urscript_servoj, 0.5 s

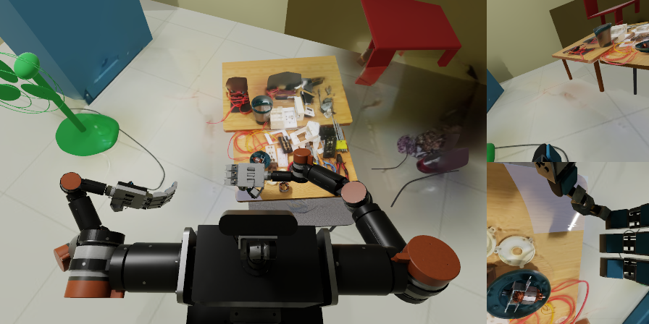R joints 165 -104 -30 29 -145 -44 37, 425 49 76, 31 -3 -95, -57 -81 -16, 47, tips -99 -59 140, -111 -128 142, -77 -133 135, -52 -151 132. L joints -94 -51 -124 91 -102 -129 -28, 394 491 160, 94 3 -35, 3 -100 -1, 145, tips -104 36 147, -157 205 127, -127 222 126, -95 234 127. Camera -127 14 1303, 49 3 -87, 1 -100 -2
servoj([2.8855, -1.8215, -0.5226, 0.5037, -2.5307, -0.7654, 0.6538]) # right
rq_move(170) # right
set_thumb([-0.099, -0.059, 0.140]) # right
set_index([-0.111, -0.128, 0.142]) # right
set_middle([-0.077, -0.133, 0.135]) # right
set_ring([-0.052, -0.151, 0.132]) # right
servoj([-1.6370, -0.8863, -2.1728, 1.5928, -1.7776, -2.2498, -0.4806]) # left
rq_move(1) # left
set_thumb([-0.104, 0.036, 0.147]) # left
set_index([-0.157, 0.205, 0.127]) # left
set_middle([-0.127, 0.222, 0.126]) # left
set_ring([-0.095, 0.234, 0.127]) # left

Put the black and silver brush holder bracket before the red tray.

servoj([2.8901, -1.7853, -0.3179, 0.6182, -2.7683, -0.6483, 0.7289]) # right
rq_move(171) # right
set_ring([-0.052, -0.151, 0.133]) # right
